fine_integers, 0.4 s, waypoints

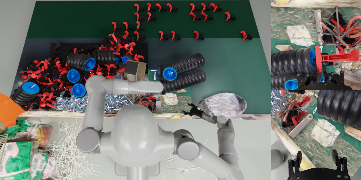R 244 -386 131, 48 68 -56, 75 -65 -15, 71. L 331 -161 212, 13 -21 -97, -5 98 -21, 11. Camera 31 0 1281, 30 2 -95, 1 -100 -1
24364,-38552,13089,-22172,-9138,-10792,7060,33109,-16139,21224,-943,29941,-3200,1130

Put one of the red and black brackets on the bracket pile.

24360,-38551,13106,-22182,-9147,-10776,7060,28022,-19932,22499,1783,30061,-7039,0
